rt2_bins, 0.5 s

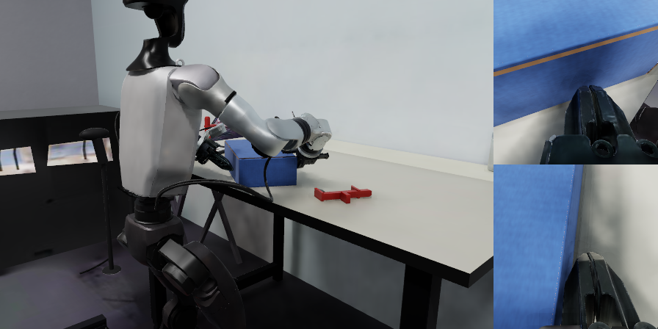R 347 -105 41, 29 67 -68, 93 -38 2, 0. L 205 20 36, 53 -63 -57, -76 -65 2, 0. Camera -491 -902 317, 62 75 -23, 77 -64 0

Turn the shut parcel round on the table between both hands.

0 93 142 127 134 126 119 255 125 163 127 129 128 124 255
